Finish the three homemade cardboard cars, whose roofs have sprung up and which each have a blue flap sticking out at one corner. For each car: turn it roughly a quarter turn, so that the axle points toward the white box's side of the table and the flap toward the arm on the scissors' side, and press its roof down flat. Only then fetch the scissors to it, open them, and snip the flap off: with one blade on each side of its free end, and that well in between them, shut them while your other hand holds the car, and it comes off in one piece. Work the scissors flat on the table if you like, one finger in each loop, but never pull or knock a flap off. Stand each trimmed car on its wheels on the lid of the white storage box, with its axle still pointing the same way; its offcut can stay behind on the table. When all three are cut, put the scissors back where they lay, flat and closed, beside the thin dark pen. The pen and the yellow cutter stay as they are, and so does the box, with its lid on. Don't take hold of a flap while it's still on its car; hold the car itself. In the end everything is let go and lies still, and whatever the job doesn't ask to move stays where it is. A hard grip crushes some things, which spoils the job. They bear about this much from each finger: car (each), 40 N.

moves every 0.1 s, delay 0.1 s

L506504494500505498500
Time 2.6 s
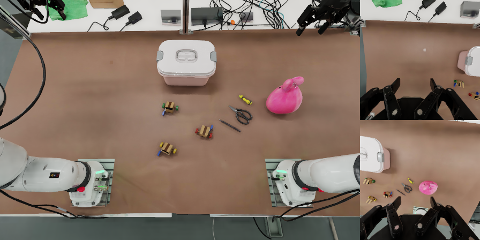C571 R623627382499599487599503511084e638562273 L366628405497600497600503504083e376570288

L511508488500510497500
L526518473500524497500
L541525458501535497500
L552529443501544497500
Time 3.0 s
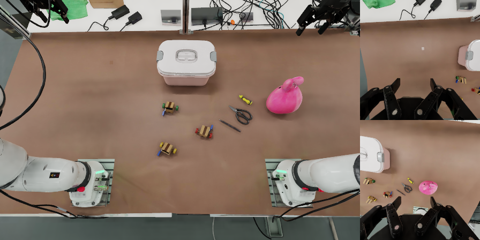C571 R623627382499599487599503511084e638562273 L369632403498600496600502491083e377570286

L557531431502548498500
L556532426502550499500
L553534424503551499500
L550535426503551500500
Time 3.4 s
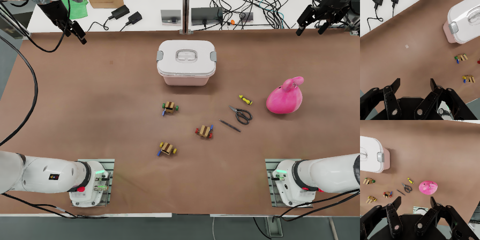C571 R623627382499599487599503511084e638562273 L387643388499600496584498445083e379565272

L548536428503551500500
L548535430503551500495
L547535432503551500495
L548534433503551499495
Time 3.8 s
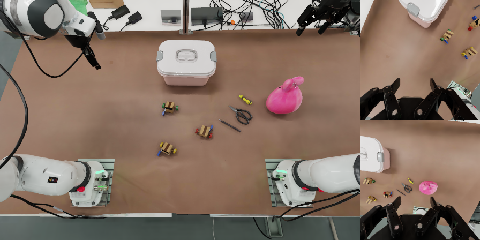C571 R623627382499599487599503511084e638562273 L404655369499600496544497410081e379562258

L548534434503551499500
L548533435503551498500
L549533435503551498500
L549532436503551497500
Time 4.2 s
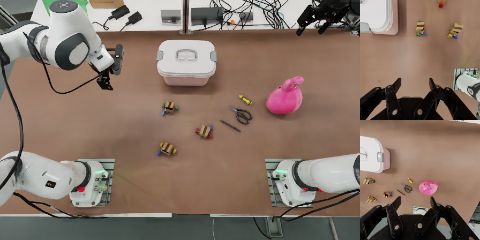C571 R623627382499599487599503511084e638562273 L420667351497600497492497400078e378562249

L550532436502551497500
L550532437502551497500
L550532437501551497500
L550532438501551497500
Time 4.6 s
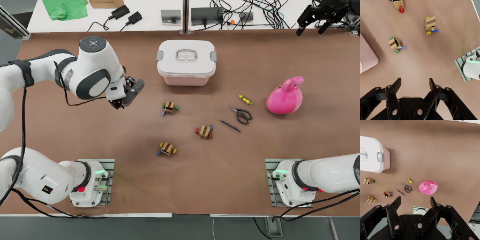C571 R623627382499599487599503511084e638562273 L437679333497600499442498418078e376562245

L550532439501551497500
L551534441500551497495
L552537442500550498495
L554540443499550499494
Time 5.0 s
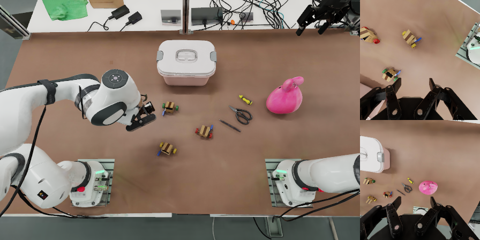C571 R623627382499599487599503511084e638562273 L452688315499600501409500459076e377562245

L556542443498550499500
L556542445498550500500
L555541447498549500500
L546532460498539500500
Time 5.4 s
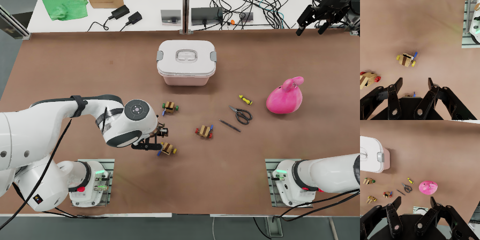C571 R623627382499599487599503511084e638562273 L468700297500600501401500510072e384562251

L537524472499530500500
L525513488500518500500
L515506497500510500500
L509501502500505500500
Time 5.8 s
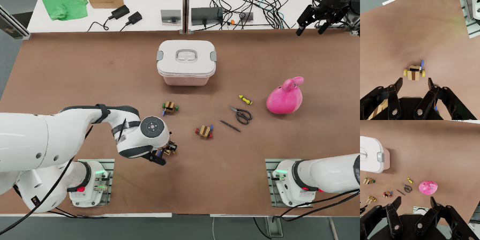C571 R623627382499599487599503511084e638562273 L477708287500600499407500537072e394564256

L507499502501504500500
L506498502501503500500
L505498502
L504499501
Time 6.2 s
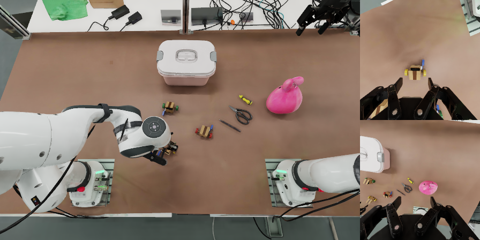C571 R623627382499599487599503511084e638562273 L478707287500600500408500540072e395564257

L503500500
L501501500
hold
hold
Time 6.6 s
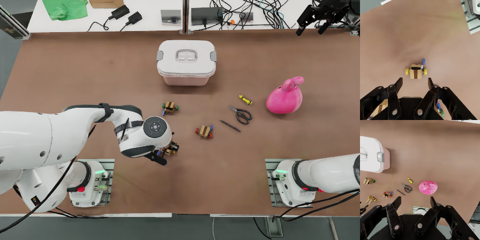C571 R623627382499599487599503511084e638562273 L479707288500600500409500541072e395564257

hold
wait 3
L498504497
L498508493
L497520491
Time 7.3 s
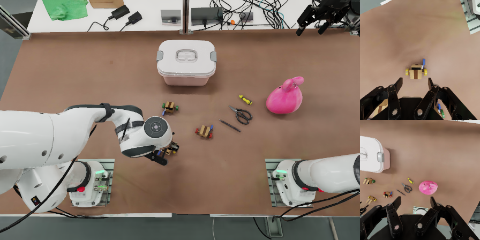C571 R623627382499599487599503511084e638562273 L479708287500600500409500541072e396564258

L497531491500500499500
L498537493
L498539495
L498530497
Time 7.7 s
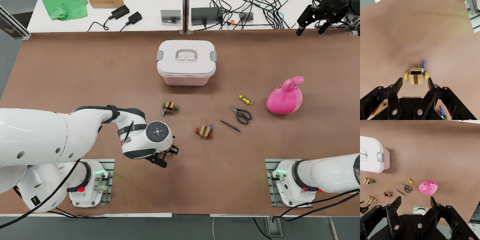C571 R623627382499599487599503511084e638562273 L479715285499600500410499544072e400566261

L499520499
L499511502501497498500
L500505504501497498500
L500502505501497498500
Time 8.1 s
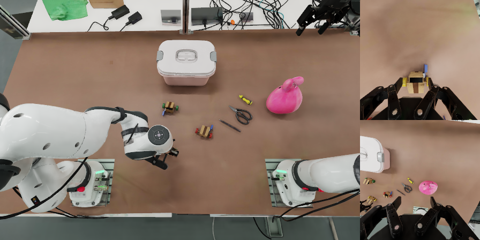C571 R623627382499599487599503511084e638562273 L478721283498600499410499544072e405568265

L500502504501497498500
L500503504501497498500
L500503504501498498500
L501503504501498498500
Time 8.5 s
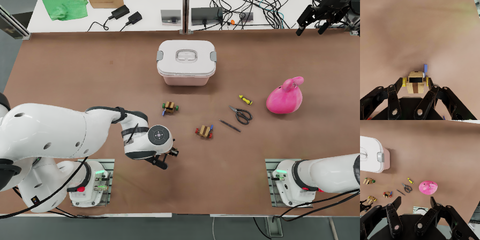C571 R623627382499599487599503511084e638562273 L478722284498600499410499544072e406568265

L501503503501497498500
L501503503501497498460
L501503503501497498460
L500502502500498498460
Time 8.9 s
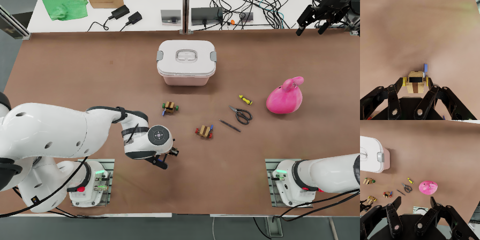C571 R623627382499599487599503511084e638562273 L478722284499600500410499543065e406568265

L499502501500499499460
L498501499500499499460
L497501499500499500460
L497501499500500500460
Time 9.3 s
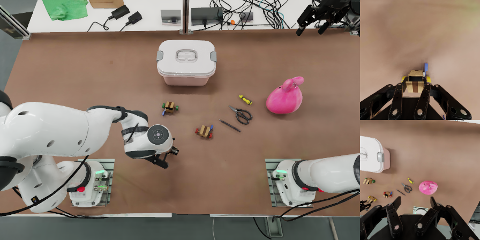C571 R623627382499599487599503511084e638562273 L479722285500600500409500542044e406568266

L497501498
L497501498
L497501498
L497501498
L497501498
L497501498
L497500498
L497499498
L497494498
L497490498
L497489498
L497488498
L497488498
L497488498
L497488498
L497488498
L497489498
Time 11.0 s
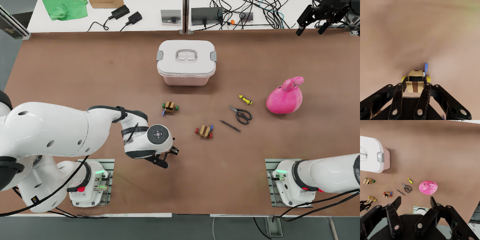C571 R623627382499599487599503511084e638562273 L479722285500600500409500541044e406568266

L496490498
L496493499
L497496499
L498499500
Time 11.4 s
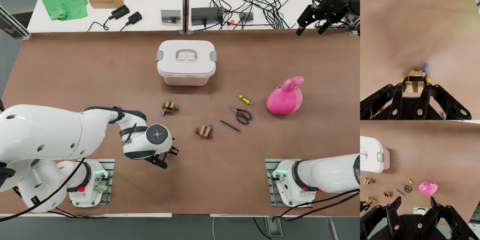C571 R623627382499599487599503511084e638562273 L478719285500600500409500542044e404567264

hold
L501503501
L501503501
L502503501
L502503501
L502503501
L502503501
L502503501
L502503500
L502503500
L502502499
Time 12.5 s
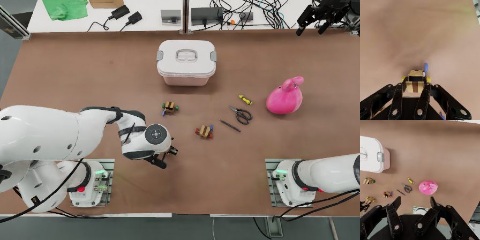C571 R623627382499599487599503511084e638562273 L478719285500600500409500542044e403567263

L502502499
L503502500
L503501500
L503501501
L503500501
L503500501
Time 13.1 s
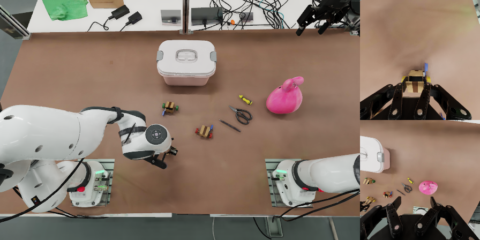C571 R623627382499599487599503511084e638562273 L478719284500600500409500542043e403567263

L503498501500494499490
L503495501500489500490
L504494501500475500490
L505493500500463500490
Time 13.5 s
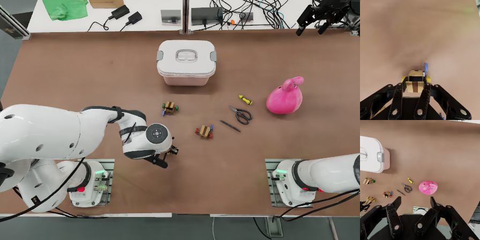C571 R623627382499599487599503511084e638562273 L479719285500600500407500537043e403567264

L506494500500454501490
L505496500500449501490
L506497499499447501490
L506499499499446502490
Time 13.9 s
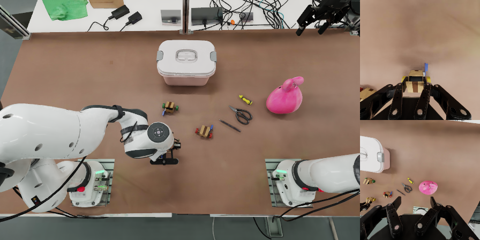C571 R623627382499599487599503511084e638562273 L481717286502600500400502492043e404567264

L506500499499446502490
L506500500499446502490
L506500500499446502490
L506499500499445502490
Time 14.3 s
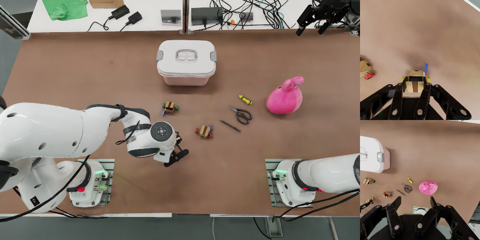C571 R623627382499599487599503511084e638562273 L483717286502600500419502441043e405568264

L506500500499445502490
L507500500499445502490
L506506499499449502490
L506511499499452502490
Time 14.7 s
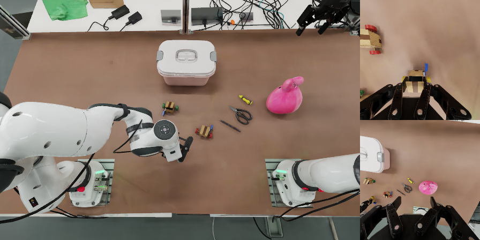C571 R623627382499599487599503511084e638562273 L486718287501600500463501407043e407569265

L504513499499464502490
L503513499500475501490
L503509499500485500490
L502506499501491500490
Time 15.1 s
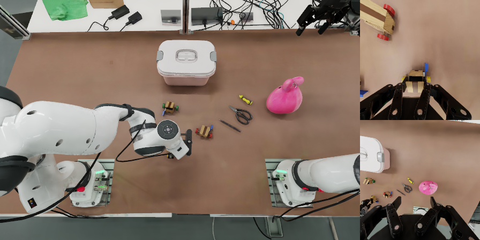C571 R623627382499599487599503511084e638562273 L487721287500600500496500400043e410570266

L501502499501495500490
L501500499501496500490
L501500499501497500516
L501500499501497500516
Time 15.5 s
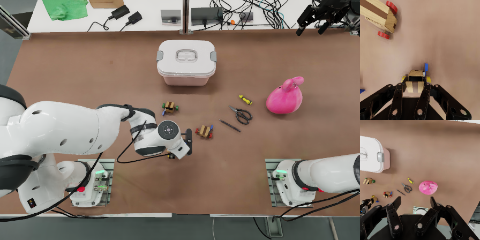C571 R623627382499599487599503511084e638562273 L487722287500600499500499400043e411571267

L501500499501497500516
L501500499501498500513
hold
hold
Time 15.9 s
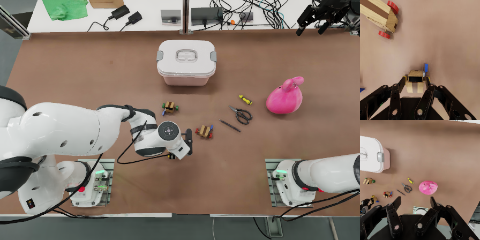C571 R623627382499599487599503511084e638562273 L487722287500600500502500400059e412571266

hold
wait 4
L499493501
L499486501
L499473500
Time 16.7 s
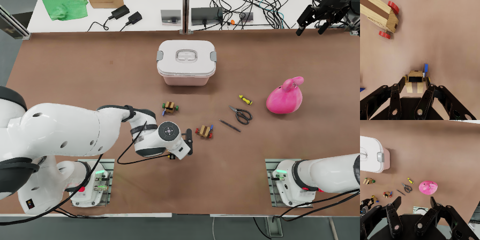C571 R623627382499599487599503511084e638562273 L488722287500600500502500400060e411571266

L497461500
L494462498
L491466496
L489476494499501501460
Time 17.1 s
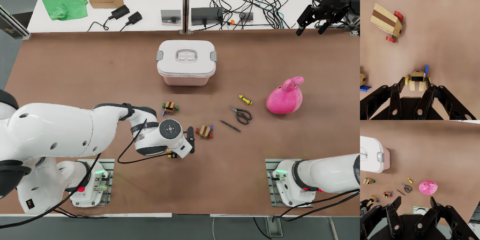C571 R623627382499599487599503511084e638562273 L489716288501600501503501400060e409569265

L488484493498501501460
L488493493498502501460
L488498494499502501473
L488506494499502501487
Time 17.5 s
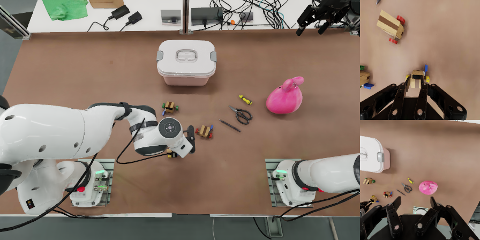C571 R623627382499599487599503511084e638562273 L490713288501600501504501400025e407568263

L488513495
L489516495
L491518496
L493517497
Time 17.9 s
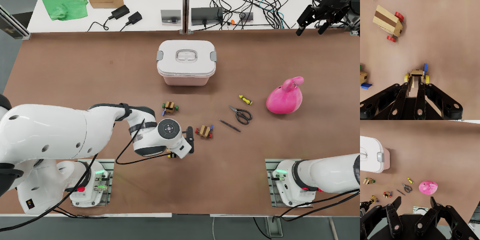C571 R623627382499599487599503511084e638562273 L488716287500600501504501400017e407568264

L494515498
L494511499
L494508499
L494506500
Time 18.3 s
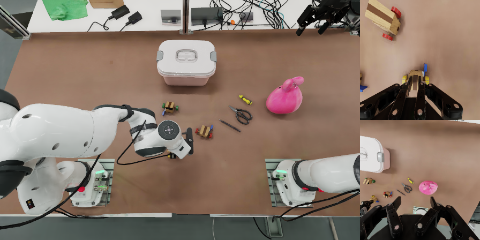C571 R623627382499599487599503511084e638562273 L488719287500600500504500400017e410570265

L494506500
L494506500
L494506500
L494501500
L494496500
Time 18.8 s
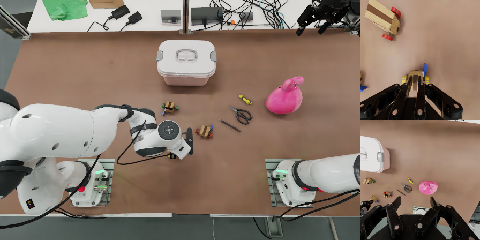C571 R623627382499599487599503511084e638562273 L488719287500600500503500400017e410570265

L494496500
L494495500
L494495500
L494495500
L494495500
L494495500
L494495500
L494495500
L494496500
L494496499
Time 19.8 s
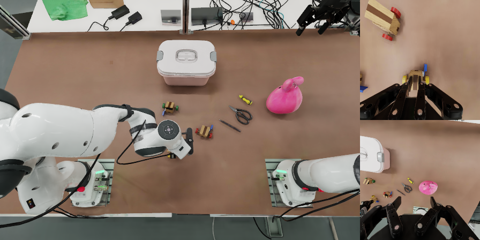C571 R623627382499599487599503511084e638562273 L488719287500600500503500400017e409569265

L496496499
L498496499
L500497500
L501498500
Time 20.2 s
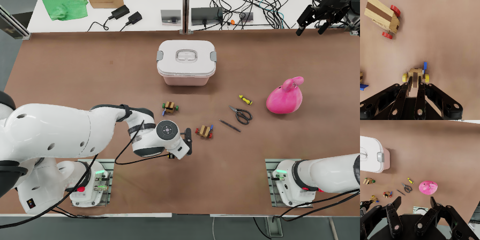C571 R623627382499599487599503511084e638562273 L486718287500600500502500400017e408569265

hold
hold
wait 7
L500495507500505500500
L500489514500511500500
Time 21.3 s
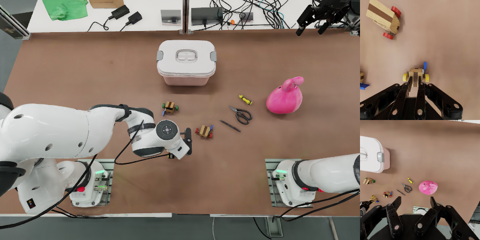C571 R623627382499599487599503511084e638562273 L486718287500600500502500400017e407568264

L498477533500525500511
L498465549500537500511
L498466562500546500520
L497473567499550499509
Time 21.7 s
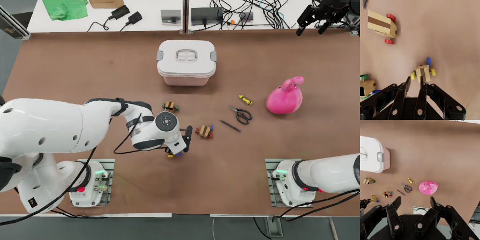C571 R623627382499599487599503511084e638562273 L485713296499600501473500404028e405568265

L498485567499552500518
L498495567499553500509
L500501567499554500518
L502506569499554501510
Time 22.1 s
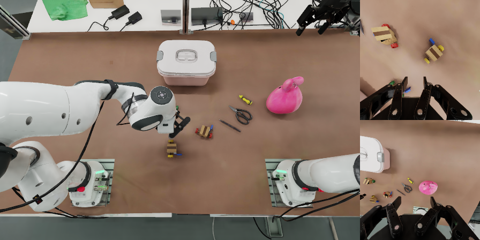C571 R623627382499599487599503511084e638562273 L482706316500600501426501433046e401567269

L504510571499555501517
L505512572499555501509
L506516566498550501515
L507518560498544501507
